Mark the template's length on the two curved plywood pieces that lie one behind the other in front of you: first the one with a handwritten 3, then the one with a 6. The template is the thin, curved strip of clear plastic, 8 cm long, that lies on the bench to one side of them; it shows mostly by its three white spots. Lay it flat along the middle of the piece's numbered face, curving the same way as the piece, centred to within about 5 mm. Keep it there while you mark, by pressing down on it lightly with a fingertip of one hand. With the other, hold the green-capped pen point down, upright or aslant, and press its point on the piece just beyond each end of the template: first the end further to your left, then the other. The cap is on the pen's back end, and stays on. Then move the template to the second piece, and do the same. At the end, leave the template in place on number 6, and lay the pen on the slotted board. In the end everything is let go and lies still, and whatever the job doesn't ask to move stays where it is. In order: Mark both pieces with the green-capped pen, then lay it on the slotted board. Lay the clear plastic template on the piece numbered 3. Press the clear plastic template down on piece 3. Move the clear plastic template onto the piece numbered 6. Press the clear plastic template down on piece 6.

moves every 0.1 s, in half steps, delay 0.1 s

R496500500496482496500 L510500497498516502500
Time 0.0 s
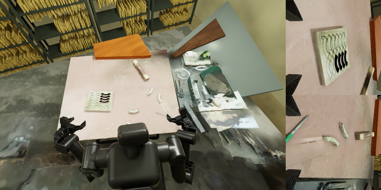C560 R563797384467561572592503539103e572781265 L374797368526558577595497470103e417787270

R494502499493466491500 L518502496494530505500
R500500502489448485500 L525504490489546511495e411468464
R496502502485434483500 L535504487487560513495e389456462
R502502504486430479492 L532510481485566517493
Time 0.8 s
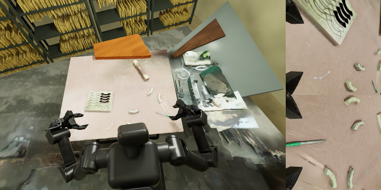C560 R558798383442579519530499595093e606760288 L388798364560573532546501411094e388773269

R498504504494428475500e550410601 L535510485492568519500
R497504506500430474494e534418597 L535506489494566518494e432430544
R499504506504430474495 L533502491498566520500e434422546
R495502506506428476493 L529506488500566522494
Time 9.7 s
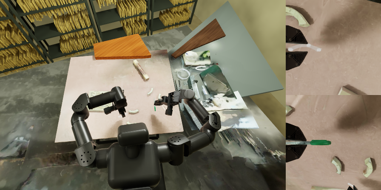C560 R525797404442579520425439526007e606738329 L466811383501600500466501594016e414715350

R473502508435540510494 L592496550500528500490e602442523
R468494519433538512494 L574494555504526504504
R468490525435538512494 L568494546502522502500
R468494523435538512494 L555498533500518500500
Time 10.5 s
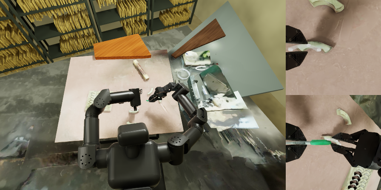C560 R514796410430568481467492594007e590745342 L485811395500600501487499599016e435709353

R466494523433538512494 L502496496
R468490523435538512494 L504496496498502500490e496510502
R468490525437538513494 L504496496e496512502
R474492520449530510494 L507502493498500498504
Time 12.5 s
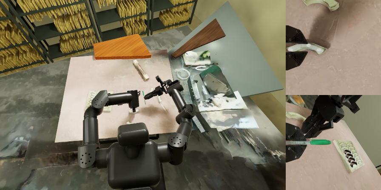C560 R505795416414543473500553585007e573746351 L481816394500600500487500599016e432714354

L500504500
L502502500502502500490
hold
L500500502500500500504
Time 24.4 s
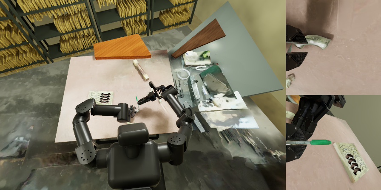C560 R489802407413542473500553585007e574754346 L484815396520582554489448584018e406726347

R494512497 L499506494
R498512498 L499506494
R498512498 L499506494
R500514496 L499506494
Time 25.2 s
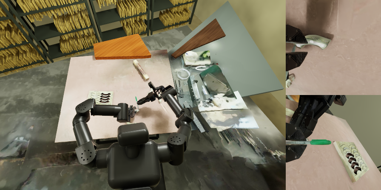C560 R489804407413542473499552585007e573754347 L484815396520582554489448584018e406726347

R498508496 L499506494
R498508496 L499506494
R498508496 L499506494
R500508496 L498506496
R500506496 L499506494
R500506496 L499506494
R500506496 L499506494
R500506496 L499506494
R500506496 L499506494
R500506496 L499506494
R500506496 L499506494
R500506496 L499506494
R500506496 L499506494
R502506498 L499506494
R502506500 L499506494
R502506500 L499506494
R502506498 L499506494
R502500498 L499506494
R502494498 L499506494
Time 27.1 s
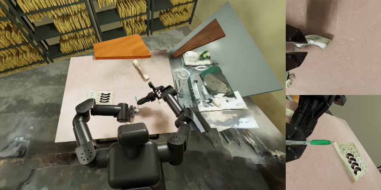C560 R489804407413542473499553585007e573754347 L484815396520582554489448584018e406726347

R513482511 L499502494
R526470524 L500498496
R551458542 L500492496
R568456550 L500488496
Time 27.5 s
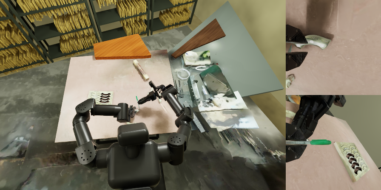C560 R495800410414542472499554584007e573751349 L484815395520583552489449585018e408725348

R568466548504500500494 L500490500488498505500
R555472539 L500494504475496510500
R526480522 L501488516467496511500
R507486513 L501490516463496513500e564438524
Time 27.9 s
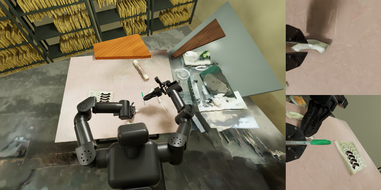C560 R504797415414543472499553585007e572747351 L483817392512594531490470595018e415720350

R499488506 L496488522465494515505
R499488506 L498488520465494515505
R499488506 L498490520467496513506
R500490504 L498494518471496512500
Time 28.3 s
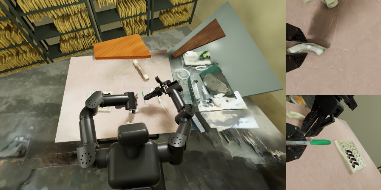C560 R504796415414543472499553585007e572747352 L482816393504600506488494599023e426713353

R500492504 L499494516487498509500
R500494502 L501494514
R502496502 L503496506
L501496506
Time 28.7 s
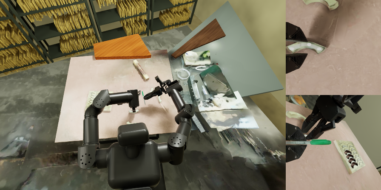C560 R504796416414543472499552585007e572746352 L481816394500600500487500599024e433711353

L502496504
L502496504
L502496502
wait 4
L498506496
L497512492
L499514492
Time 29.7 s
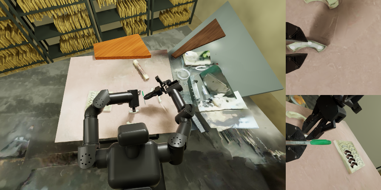C560 R504796416414543472499552585007e572746352 L481816395499600501487499599024e433711353

L500512496
L500510500e492522499
L500510498e492522499
L503510490
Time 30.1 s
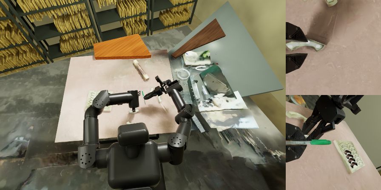C560 R504796416414543472499552585007e572746352 L481818395499600502487498599024e433713354

L501504494
L500504496
L500504496
L500504496
L500504496
L500504496
L500502496
L500502496
L500502496
L500502496
L500502496
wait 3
L500502498498500500485
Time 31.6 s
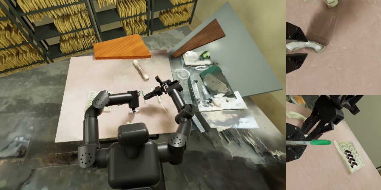C560 R504796416414543472499552585007e572746352 L481818395500600501487499599024e432714354

L500502498498500500485
L500502500500500500488
L500502504502500500495
L500502504
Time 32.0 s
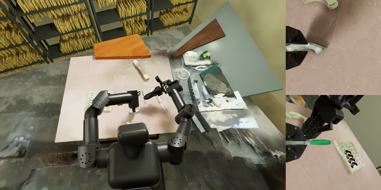C560 R504796416414543472499552585007e572746352 L481818394500600500487500599013e432714354

hold
L500502502502500500506
hold
hold
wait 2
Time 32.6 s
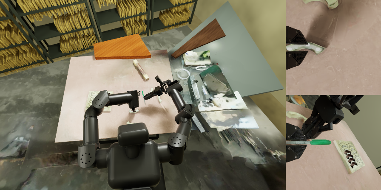C560 R504796416414543472499552585007e572746352 L481818394500600500487500599013e432714354

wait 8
L500502502502502500514
L500502502502502500511
L500502500500500500508
L498502498
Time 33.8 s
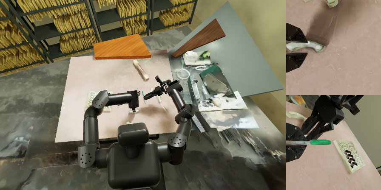C560 R504796416414543472499552585007e572746352 L481818395500600501487499599023e432714354

L498502498
L500502498
L500502498
L498496498
L498490498
L500486498
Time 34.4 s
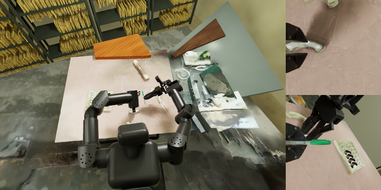C560 R504796416414543472499552585007e572746352 L481818394500600500487500599023e432714354

L498480504
L499484508
L499488508
L499492508
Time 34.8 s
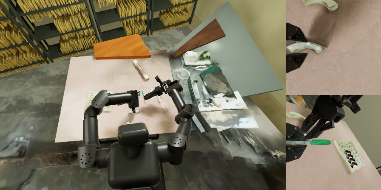C560 R504796416414543472499552585007e572746352 L481816393500600499487501599023e432713353

L499492508
L499492508
L499492508
L499494506
L500496504
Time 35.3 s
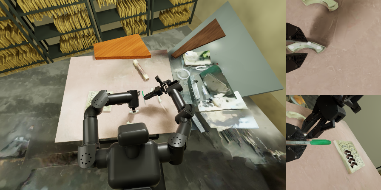C560 R504796416414543472499552585007e572746352 L481815394500600500487500599023e431712353

hold
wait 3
L501504492500502500500
L504508482500504500500
L503510484
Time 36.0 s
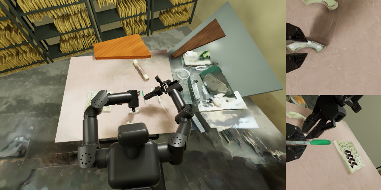C560 R504796416414543472499552585007e572746352 L481816393500600501488499599023e431713353

L503512492
L500512500
L500512500
L500510498
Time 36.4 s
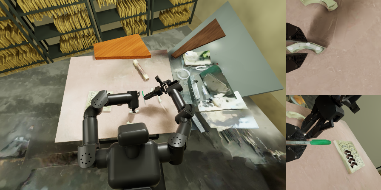C560 R504796416414543472499552585007e572746352 L481817393500600501488499599023e431714353

L502510496
L502508496e498514500
L502506496e498514500
L503504492
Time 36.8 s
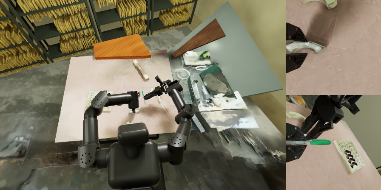C560 R504796416414543472499552585007e572746352 L481818394500600501488499599023e431715353

L503504492
L503504494
L503504494
L500504496
L500504496
L500502496
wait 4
L500502498500500500486
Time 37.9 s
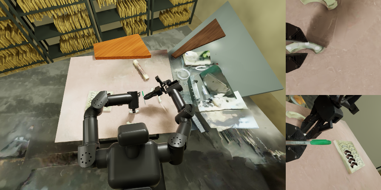C560 R504796416414543472499552585007e572746352 L481818393500600501489499599021e431715353

L500502498500500500486
L500502498500500500490
L500502500500500500494
L500502500500500500494
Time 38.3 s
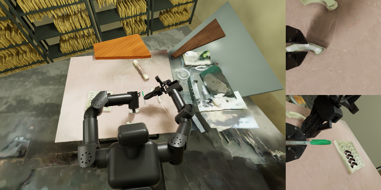C560 R504796416414543472499552585007e573747351 L481818393500600500489500599015e431715353

L500502502500500500494
L498502502500500500504
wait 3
R500500474500500504494 L500498500
R500500448497500506494 L500494500
R504506410495498508494 L498474496
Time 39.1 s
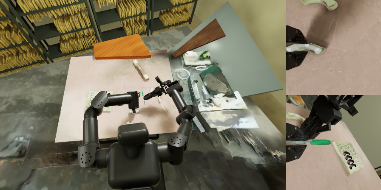C560 R504795412413541473498553585007e578749347 L482818392500600500489500599015e430714353

R502506386497496512494 L499454492500502500500
R505510374495496512494 L497454460504512500500
R505510372495498512494 L497466421504522500500
R503508394495498510494 L497482399500526498500
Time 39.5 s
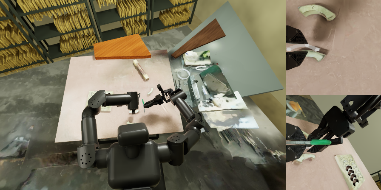C560 R504795387410531470491554584007e594754332 L481811379500600500499500600012e425711353

R505508416495498506494 L496490401502526498500
R502504456e515512467 L497498419502520500500e480486496
R501504484e499512486 L499502438500516500500e494480497
R500500500 L500500500500500500500
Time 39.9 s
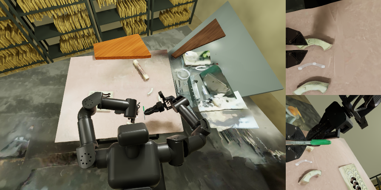C560 R505796379409530470490555583007e599755325 L481812364500600499512501599010e421711352

L500500500500500500500
hold
L498498496
L499496508
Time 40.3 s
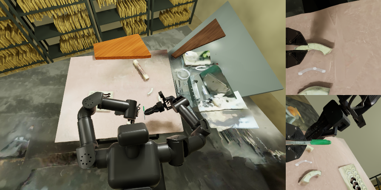C560 R505795379409529469490555583007e599756324 L481812363500600498512502599010e421710352

L499496508
L499496506
L499496506
hold
hold
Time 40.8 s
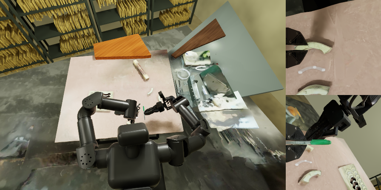C560 R505795379409529469490555583007e599756324 L481812364500600499512501599010e421709352

hold
hold
L501504514500496500519
L502508528500492500519
L504514545500488500515
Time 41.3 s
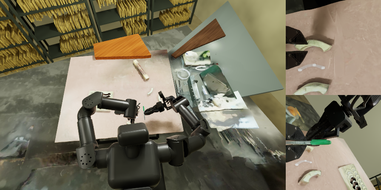C560 R505795379409529469490555583007e599756324 L481812368500600500508500600025e422710352

L505520555500486500506
L504526552502488500500e526502504
L502532544500488500500e526508504
L500534528500494502500
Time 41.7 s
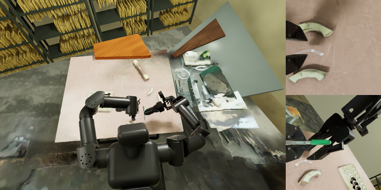C560 R505795379409529469490555583007e599756324 L482816378501600500500500600028e425711353

L499538508
L501532492
L501522494
L502514498
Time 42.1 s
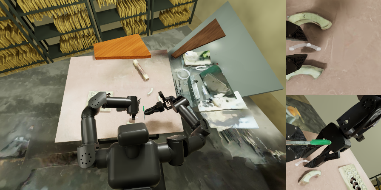C560 R505795379409529469490555583007e599756324 L482822379500600500499500600028e427713353

L502512498
L500510498
L500510496e496518500
L500508496e496518500
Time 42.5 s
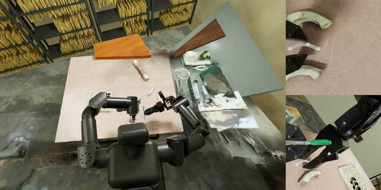C560 R505795379409529469490555583007e599756324 L482823380500600501499499600028e427715353

L503510490
L501506494
L500506496
L500506496
L500506496
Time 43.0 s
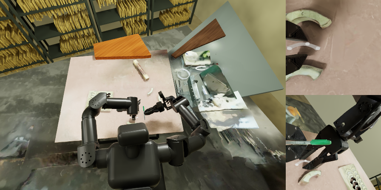C560 R505795379409529469490555583007e599756324 L482823379500600501499499600029e427716353

L501504494
L501504494
L500504496
L500504496
L500504496
L500504496
L500504496
L500504496
L500504496
L500502496
L500500496
L500500496500500500480
L500500496500500500480
L500502498500500500485
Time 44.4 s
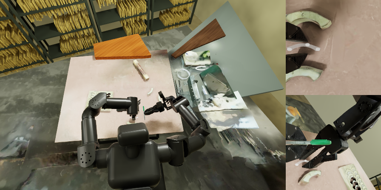C560 R505795379409529469490555583007e599756324 L482823378500600500499500600016e427716353

L500502502500500500494
L500502502500500500494
L500502502500500500494
hold
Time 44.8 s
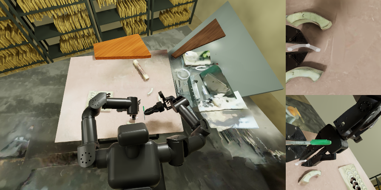C560 R505795379409529469490555583007e599756324 L482823378500600500499500600016e426715353

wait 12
L500498502
L500494502
L500476502
L500460502
L499444490502502500490
L498438476502506500490
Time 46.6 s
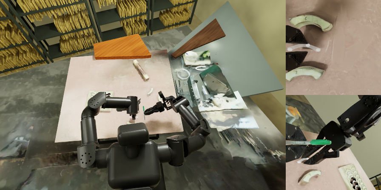C560 R505795379409529469490555583007e599756324 L482817377500600499500501600016e425713353

L498456454502512500504
L497478438502516500500
L497492438500516500490
L498496450500512498490e492478497
